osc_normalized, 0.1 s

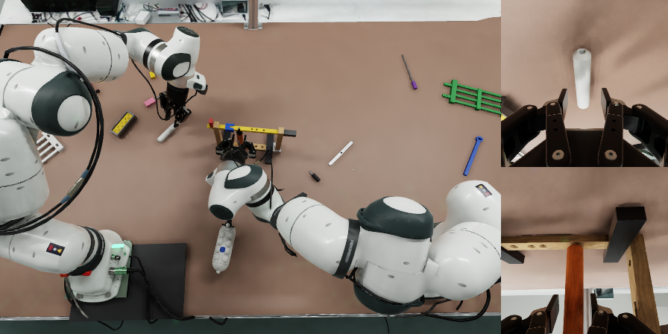R 379 66 86, 87 -12 -48, 14 99 -1, 39. L 470 323 52, -38 32 -87, -65 -76 1, 44. Camera -85 30 1055, 34 0 -94, -1 -100 0

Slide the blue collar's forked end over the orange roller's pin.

[0.000, 0.000, 0.000, 0.000, 0.000, 0.000, 0.11, 0.000, 0.000, 0.000, 0.000, 0.000, 0.000, 0.01]
